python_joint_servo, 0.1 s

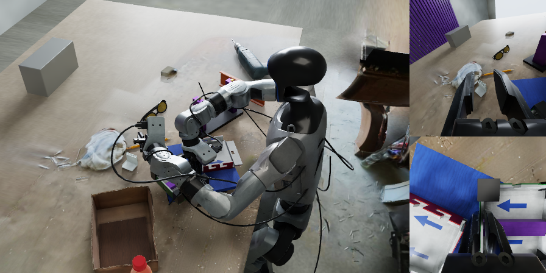R joints -94 -5 78 43 16 -5 81, 246 95 85, -28 17 -95, 48 88 2, 5. L joints -46 58 -17 3 -41 23 -36, 406 119 213, 68 -70 -21, -73 -63 -25, 25. Camera -112 938 1047, 28 -70 -66, -93 -38 0
right.servo_j([-1.645, -0.080, 1.353, 0.748, 0.280, -0.091, 1.418])
right.gripper.move(0.005)
left.servo_j([-0.804, 1.017, -0.295, 0.048, -0.724, 0.397, -0.632])
left.gripper.move(0.025)

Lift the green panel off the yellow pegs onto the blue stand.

right.servo_j([-1.644, -0.079, 1.338, 0.756, 0.291, -0.087, 1.410])
right.gripper.move(0.020)
left.gripper.move(0.024)
